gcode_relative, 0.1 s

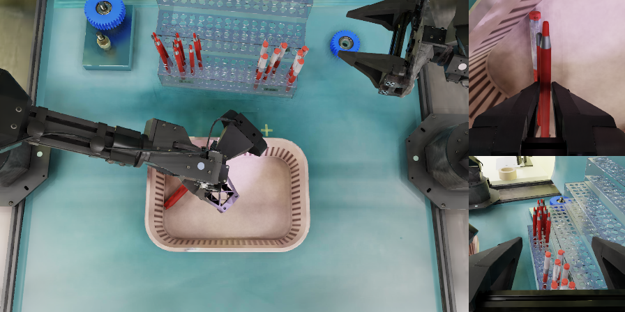R 144 -181 269, 27 96 -12, 96 -27 0, 63. L -44 65 48, 9 15 -99, -68 -72 -17, 9. Camera -161 6 793, 21 -2 -98, 0 -100 2

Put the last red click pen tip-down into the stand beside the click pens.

T1 G91 G1 X0.0 Y0.0 Z0.0 A0.0 B0.0 C0.0 S63.8
T2 G91 G1 X11.7 Y5.7 Z21.1 A-2.4 B-5.8 C2.4 S0.0
